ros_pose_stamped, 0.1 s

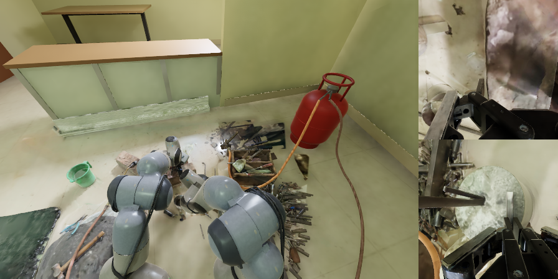R 328 -149 112, -19 -53 -83, -29 83 -47, 9. L 618 113 82, -2 -1 -100, 94 34 -2, 88. Camera -85 -66 1115, 70 -4 -71, -7 -100 -1
right_pose: {position: {x: 0.3278, y: -0.1489, z: 0.1116}, orientation: {x: 0.116, y: -0.948, z: 0.264, w: 0.132}}
right_gripper: {position: 0.0092}
left_pose: {position: {x: 0.6178, y: 0.1132, z: 0.0817}, orientation: {x: -0.575, y: -0.818, z: 0.008, w: 0.006}}
left_gripper: {position: 0.0878}

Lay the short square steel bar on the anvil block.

right_pose: {position: {x: 0.3278, y: -0.1489, z: 0.1116}, orientation: {x: 0.116, y: -0.949, z: 0.263, w: 0.131}}
right_gripper: {position: 0.0000}
left_pose: {position: {x: 0.6194, y: 0.1126, z: 0.0794}, orientation: {x: -0.575, y: -0.818, z: 0.002, w: -0.003}}
left_gripper: {position: 0.0877}
